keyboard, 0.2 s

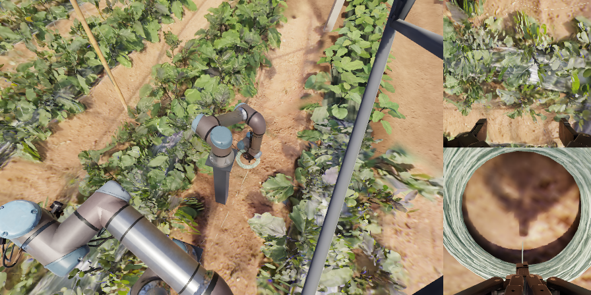R 270 1813 1040, 4 93 -35, 99 0 11, 1. L -556 727 170, -43 89 15, -30 1 -95, 88. Camera 1941, 0 83 55, 100 0 0

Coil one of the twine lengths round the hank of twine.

R> f5 s1 k2 x1
